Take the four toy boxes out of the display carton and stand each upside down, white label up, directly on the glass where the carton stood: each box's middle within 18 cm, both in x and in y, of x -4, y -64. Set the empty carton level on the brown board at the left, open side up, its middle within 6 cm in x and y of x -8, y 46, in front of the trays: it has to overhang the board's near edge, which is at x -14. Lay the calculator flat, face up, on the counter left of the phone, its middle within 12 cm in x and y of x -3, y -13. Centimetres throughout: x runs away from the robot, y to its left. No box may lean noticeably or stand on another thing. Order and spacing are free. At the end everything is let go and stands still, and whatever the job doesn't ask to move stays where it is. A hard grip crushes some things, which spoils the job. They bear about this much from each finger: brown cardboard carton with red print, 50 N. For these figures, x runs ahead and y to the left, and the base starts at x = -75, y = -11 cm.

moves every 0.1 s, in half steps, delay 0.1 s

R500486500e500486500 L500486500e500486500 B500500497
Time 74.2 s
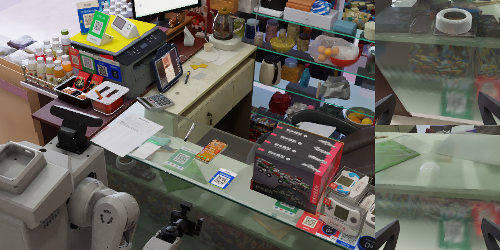C535 R508888634543533584589500454089e430881495 L392891687540537584590500457089e328879542 E500533

R496466504e501472502 L506474495e499472498
R496454504e501460502 L506462495e499458498
R499450503e501454502 L503458496e501454497
R499448503e499454503 L504456496e501452497
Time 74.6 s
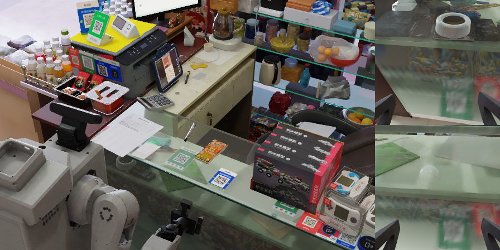C535 R508883634543534584589500454089e430877495 L393886687540537584590500457089e328875542 E500533

R497448504e498454501 L504456496e499452498
R495448503e500454500 L504456496e499452498
R496448502e500454500 L503456496e499452498
R497450504e501454502 L503456496e499452498
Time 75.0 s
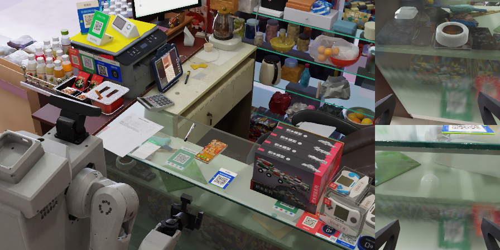C535 R508877634543534584589500454089e430870495 L393880687540537584590500457089e328869542 E500533

R497450504e501454502 L503456496e499452498
R496448504e501454502 L503456496e499452498
R496448504e500452500 L503456496e501452497
R497448504e500452500 L501456497e502452499
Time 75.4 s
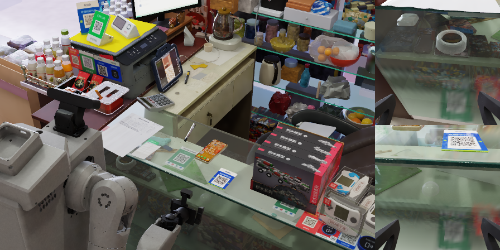C535 R508870634543534584589500454089e430863495 L393873687540537584590500457089e328862542 E500533

R498448501e500452500 L501456497e499452498
R496448502e498454501 L503456496e499452498
R497448504e499454503 L503456496e499452498
R497448504e501454502 L503456496e499452498
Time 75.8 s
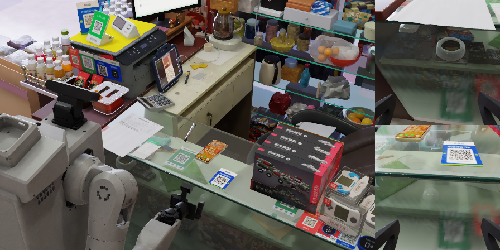C535 R508863634543534584589500454089e430856495 L393866687540537584590500457089e328855542 E500533

R497448504e500454500 L503456496e499452498
R497448504e500454500 L502454499e500452500
R497448504e500454500 L500454500e500452500
R496448502e500454500 L501454497e500452500
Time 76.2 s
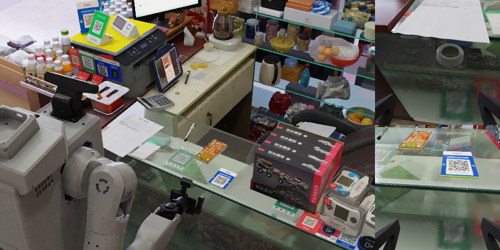C535 R508856634543534584589500454089e430849495 L393859687540537584590500457089e328848542 E500533

R496450502e500454500 L501454497e499452498
R498452501e500454500 L502456499e500452500
R499452503e500454500 L502456499e500452500
R498450501e498454501 L501454497e499452498
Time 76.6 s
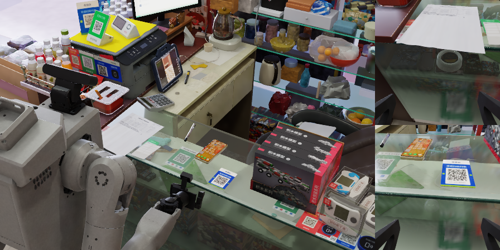C535 R508848634543534584589500454089e430842495 L393851687540537584590500457089e328840542 E500533

R498450501e498454501 L501454497e499452498
R498452501e500454500 L501454497e499452498
R498452501e500452500 L502454499e502452499
R498452501e500452500 L502454499e502452499
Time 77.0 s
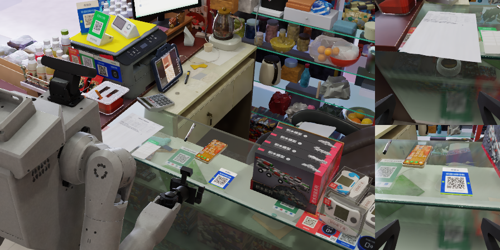C535 R508842634543534584589500454089e430835495 L393845687540537584590500457089e328834542 E500533

R499450503e500454500 L502454499e500452500
R499452503e501454502 L502454499e499452498
R498452501e500454500 L501454497e499452498
R498452501e500454500 L501454497e499452498
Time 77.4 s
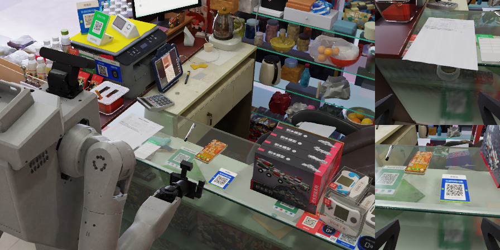C535 R508835634543534584589500454089e430828495 L393838687540537584590500457089e328827542 E500533

R498452501e500454500 L501456497e499454498
R498450501e500454500 L502456499e500452500
R498450501e500452500 L502454499e500452500
R500450500e500452500 L500454500e500452500
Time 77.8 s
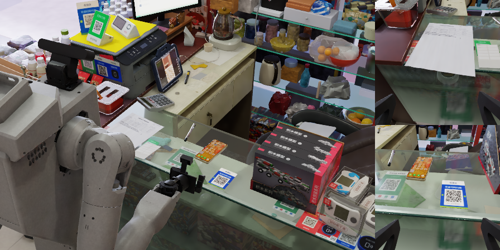C535 R508827634543534584589500454089e430821495 L393830687540537584590500457089e328819542 E500533

R498450501e498454501 L499454498e499452498
R498452501e498454501 L501454497e499454498
R499460503e500460500 L502460499e500460500
R501474502e500474500 L502474499e500472500
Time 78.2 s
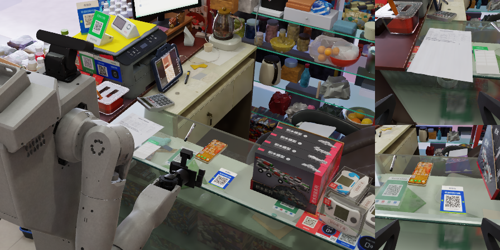C535 R508821634543534584589500454089e430815495 L393824687540537584590500457089e328813542 E500533

R500484500e500486500 L500486500e500486500
R500492500e500494500 L499494498e499492498
R498494501e500496500 Le499496498
R498496501e500496500 Le500496500
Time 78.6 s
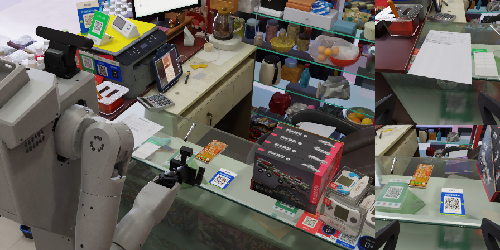C535 R508819634543534584589500454089e430812495 L393822687540537584590500457089e328811542 E500538

R500496500
R500496500
R500496500
R500496500
R500496500
R500496500
R500496500
R500496500
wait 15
R500496500
hold
E501608
E501608
E500569
E500513
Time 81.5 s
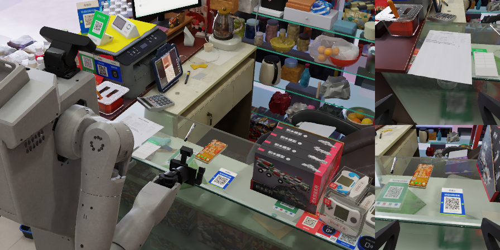C535 R508819634543534584589500454089e430812495 L393822687540537584590500457089e328811542 E500553

hold
hold
R507494496498498501500 L513484503499506503500
R514490493 L524472504498512505500
R531480482494492501489 L553440507498528510500
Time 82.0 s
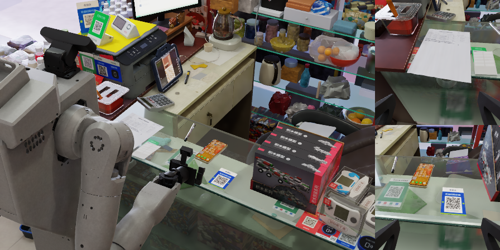C535 R508819633542534584589500455089e432812494 L393822687541539582589500455089e327811544 E500555

R549470473491488500489 L574410514500540513500
R560462468490486498484 L587388521502548517492
R563460469490486498491 L588380528503548519492
R556462470489486501486 L594382522499550521492e462504718
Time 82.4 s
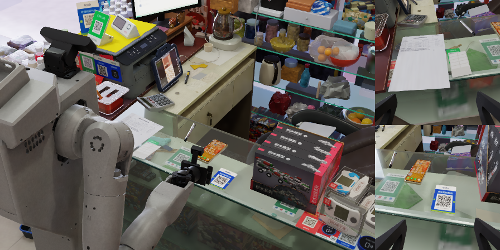C535 R518815628535540585592499462071e442812491 L407809688557546568575506434084e319814563 E500555

R558462469489486501491 L596386517496554524500e342406845
R536472482495492498495 L578404512499542516500e349398802
R534474483493490499491 L589402504498550523500e347350850
R538474478491488504491e577474475 L610394496496560531500e361298901
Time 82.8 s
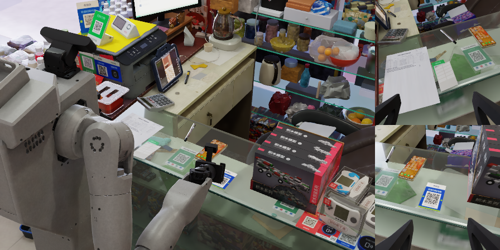C535 R527810622527546585595499470056e459809486 L420797689567549556560508421078e311813591 E500555

R562466467489486501485 L631386488495568534495e395260929
R573462463488486495491 L643382482496574540495e432224944
R559472466487486502486 L653396466494576546500e469204943
R556474465487486502491 L667404450492580551500e506182940
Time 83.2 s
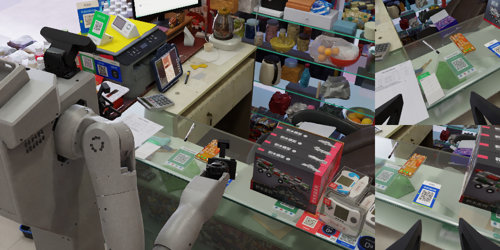C535 R540802616519551584598498479037e474803481 L433787686576548544546509412073e306807613 E500555

R556472465487486502485e595434461 L682416431492582555500e544172932
R563470464487486500491e599424457 L696428413494584559500e584162926
R563470464485484501486e597418462 L712446391495584561500e621154916
R564470463485486501491 L728464370495584565500e662152902
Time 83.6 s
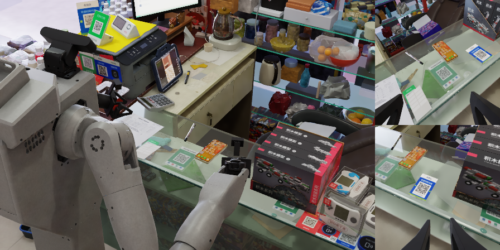C535 R550797610509557582599499489018e489793475 L447782680581549532533508406073e310801630 E500555

R559472466487488500490 L744480349497586569500e703154886
R548476471489488501495 L758496328499588570500e741154869
R538484477492490502500e553432476 L774510311501588573500e780156848
R532488479494492501500e545436478 L790522292502590575500e818158826
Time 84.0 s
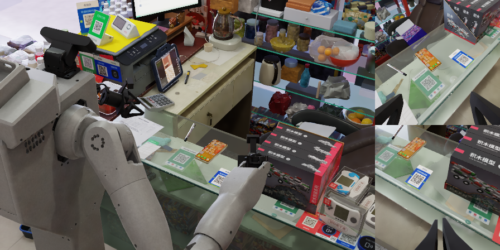C535 R560793604502562578600500497005e502781472 L460778672584550520520506402073e316795644 E500555

R521490485493494499495 L806536277505592578500e856160800
R513492491496496500495 L823546260506594580500e892160773
R504496496 L839558243509596580500e931158743
L856570228511598584500e965156710
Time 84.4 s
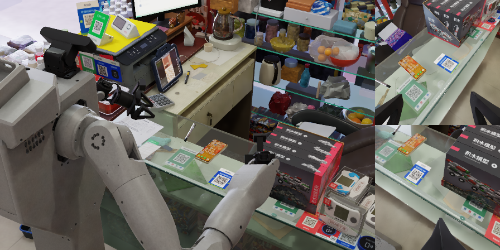C535 R563791602500565576600499500000e507775469 L472776663585552509508505400073e325787656 E500555

L831574249514592582500e945156691
Re505482493 L845582237515594584500e975154658
Re507480492 L820586259519588582500e955156639
L834594247521588581500e980158601
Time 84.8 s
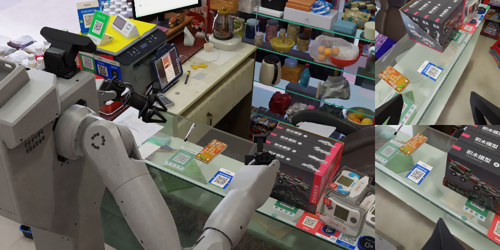C535 R563792602499565576600500500000e507774469 L483775654584554499497503400073e335780665 E500555

R503494501 L838598246523588582500e992164566
Re501490497 L812598270526582579500e965174549
R495506503 L815600268528580578500e972184514
R500492500 L806598280531578574500e962202488
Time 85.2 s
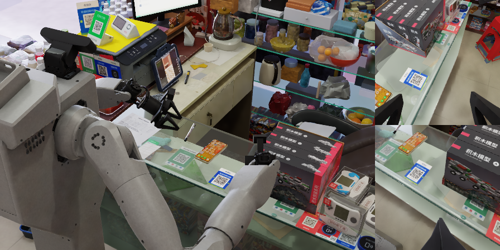C535 R563792602500565576600500501000e508773468 L497776642581558487484500401073e350769674 E500555

R504488498e504492496 L795602289531574570500e948228461
R502490499e507506496 L771606313532566564500e913266445
R500506500e507516496 L739610335531558558500e872304430
R496514500e506514495 L705602359530550552500e823332425
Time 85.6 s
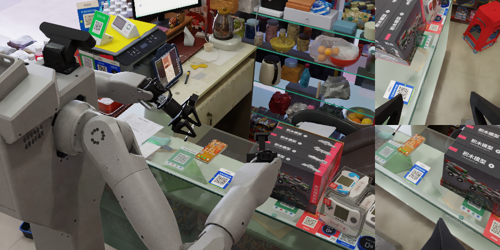C535 R564790601500565576600500500000e507769468 L516778628570566474467498405073e375751678 E500555

R496512502e506512495 L672586383529542544500e774352427
R500504500e509512496 L643568406528534538500e731370433
Re509510496 L615550426524528530500e687390440
Re509510496 L588536447521520523500e643414451
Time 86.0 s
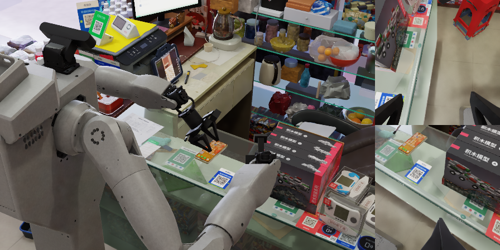C535 R564791601500565576600500500000e507770468 L530786617558576470456498410073e396740674 E500555

Re509510496 L562522462514514515500e602438462
Re509510496 L538508478511508508500e560462477
Re509510496 L519498493
Re509510496 L503502505
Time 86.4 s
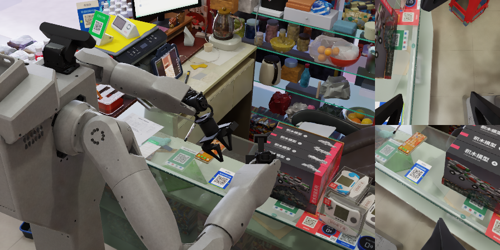C535 R564791601500565576600500500000e507770468 L537788611550582472450501414073e410732668 E500555

Re509510495 L500502509
Re509510495 L500504509
R500504500e509510495 L501504506
R500504500e509510495 L500502504
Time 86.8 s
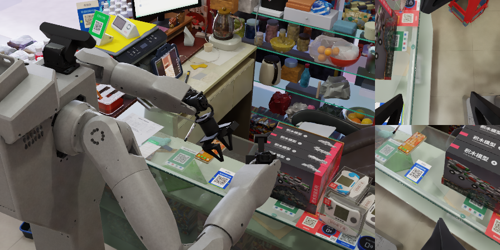C535 R564791601500565576600500500000e507770468 L537788611550582472450501414073e411732668 E500555

Re509510495
Re509510495
Re509510495 L500504500
R500504500e509510495
Re509510495
Re509510495
Re509510495
Re509510495
Re509510495
Re509510495
R500504500e509510495
Re509510495
B504497500
B508494499
B512492499
B515490499
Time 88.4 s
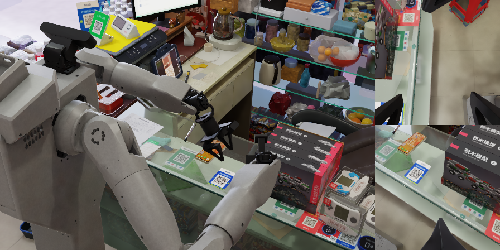C535 R565791601500565576600500500000e508770469 L539788612550582472450501413073e412732669 E500555

B517489499
B517489499
B517488499
B517488498
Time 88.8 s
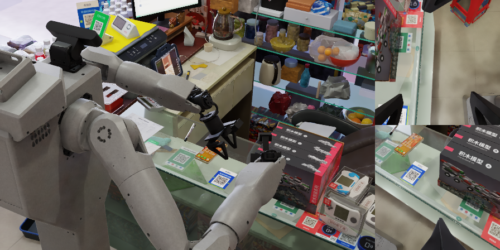C535 R568791603500565576600500499000e511770471 L542788614550582472450501413073e415732671 E500555

B516488498
B516489498
B516489498
B517489498
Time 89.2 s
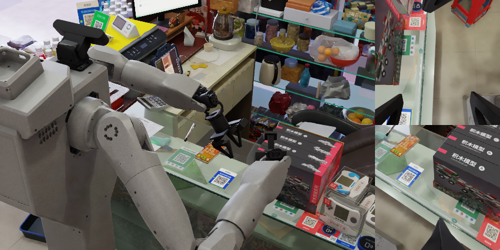C535 R573791605501565576600500499000e516770473 L547788616550582472450501414073e420732674 E500555

B517489498
B517489498
R500504500 B517489498
B516489498
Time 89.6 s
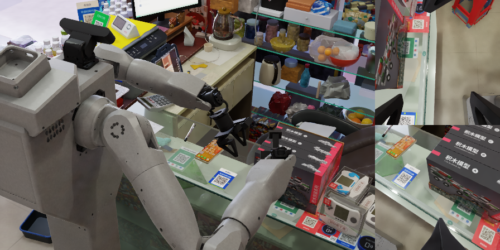C535 R577791607501565576600500499000e519770475 L551788618550582471449501414073e425732676 E500555

L500504500 B516488499
B516488499
B516488498
B517489498
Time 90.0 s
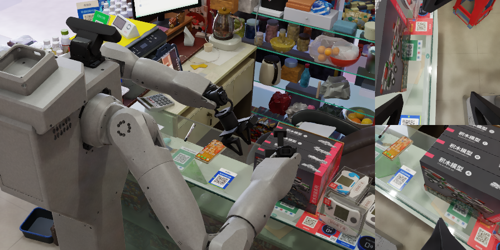C535 R582791609501565576600500498000e523770477 L556788620550582471449501414073e429732678 E500555

B517489498
B517489498
B517489498
B516489498
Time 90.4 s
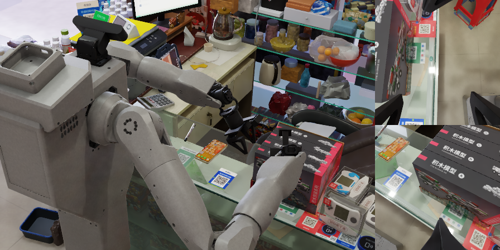C535 R587791611501565576600500498000e528770479 L561788622550582471449501414073e434732681 E500555

B516489498
B516489499
B516488499
B517488498
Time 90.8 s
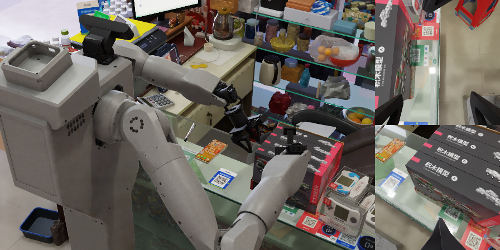C535 R590791612502565576600500498000e531770481 L564788624550582471448501414073e438732683 E500555

B517488498
B517489498
B517489498
B517489498
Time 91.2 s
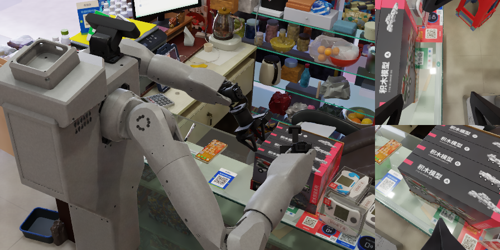C535 R595791614502565576600500497000e535770483 L569788626550582471448501414073e443732685 E500555

B516489498
B516489498
B516489499
B517489499
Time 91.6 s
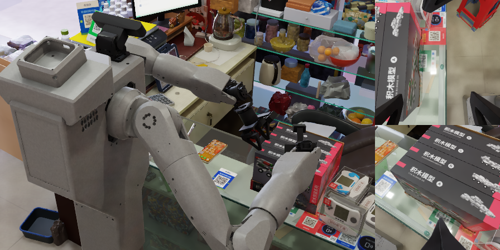C535 R599791616502565576600500497000e539770485 L574788627549582471448501415073e448732687 E500555

B517488499
B517488498
B517488498
B517488498
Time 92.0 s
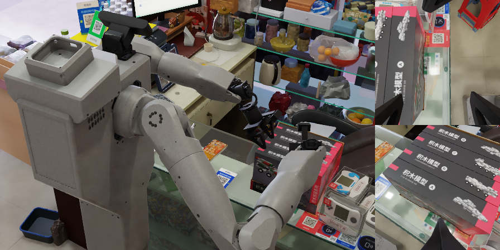C535 R605791618502565576600500497000e544770487 L579788630549582470448501415073e453732690 E500555

B516489498
R500504500 B516489498
B516489498
B516489498
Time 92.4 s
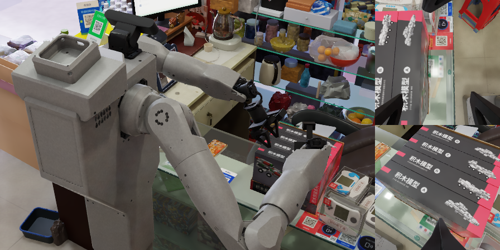C535 R609791620503565576600500496000e548770489 L583788631549582470447501415073e458732692 E500555

B517489498
B517489498
B517489498
B517488499
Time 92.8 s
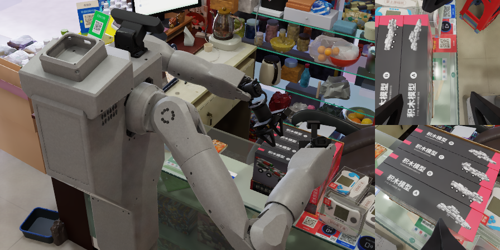C535 R613791621503565576600500496000e552770491 L588788633549582470447501415073e463732694 E500555

B517488499
R500504500 B516488498
B516489498
B516489498
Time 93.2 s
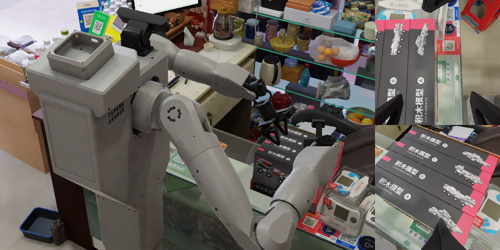C535 R618791623503565576600500496000e556770493 L592788635549582470447501415073e467732697 E500555

R500504500 B516489498
R500504500 B517489498
R500504500 B517489499
R500504500 B517489499
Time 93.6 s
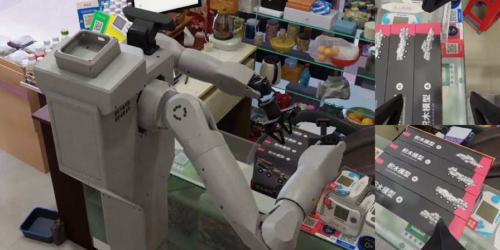C535 R622791625504565576600500495000e559770494 L596788636549582470446501416073e472732698 E500555

B517488498
B517488498
R500504500 B512491499
B508494499
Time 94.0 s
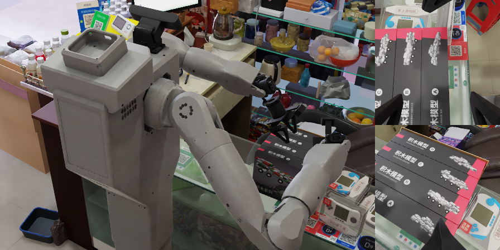C535 R626791626504565576600500495000e563770496 L601788638549582470446501416073e476732701 E500555

R500504500 B504497499
R500504500
R500504500
R499504498
R499510498 L499510498
R499518498 L498518497
R498536497 L496538493
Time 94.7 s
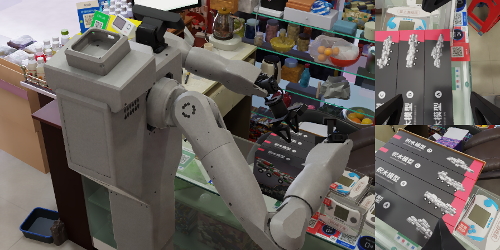C535 R627791627504565576600500495000e564770497 L602788639549582470446501416073e478733701 E500555

R497550495 L495558491
R500562491 L491574489
R500564491 L489578485
R500562491 L492570482e493568483
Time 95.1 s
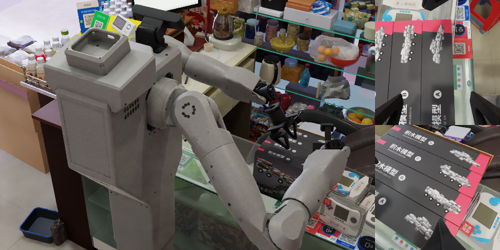C535 R627799627503564576600500496000e563771497 L601798639549582470447501416073e477737700 E500555

R500560491500498500500 L493566483e489572481
R501550493 L491564484
R502540492e487520505 L492550486
R502526495e487522505 L500530496
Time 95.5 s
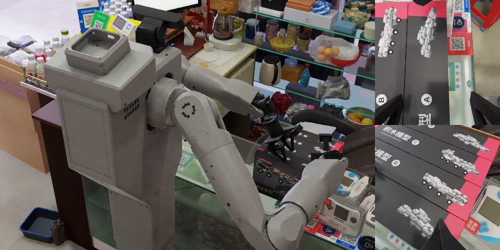C535 R626809626503565576600499497000e561773497 L599810636548582470446501416073e476747698 E500555

R501520497 L500520496e492534491
R500510500 L499512494e493532492
R502504499 L496512493
L496510493
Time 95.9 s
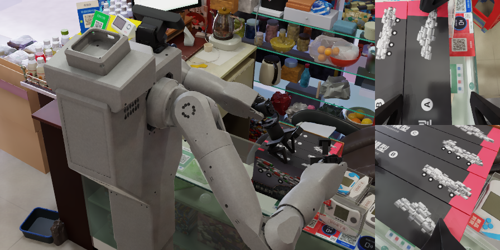C535 R626812625503565576600500496000e559775497 L601811636550582470446502416073e476750696 E500555

L498506497
L498506497
L499506498
L499506498
L500504500
L500504500
L500504500
R500504500 L498504501
R500504500 L498504501
L500504500
L501504497
L500504500
L500504500
R500504500 L500504500
L500504500
L500504500
L500504500
L500504500
L500504500
L500504500
L500504500
hold
R502510499
R503520498 L500504500
R503526498 L500504500
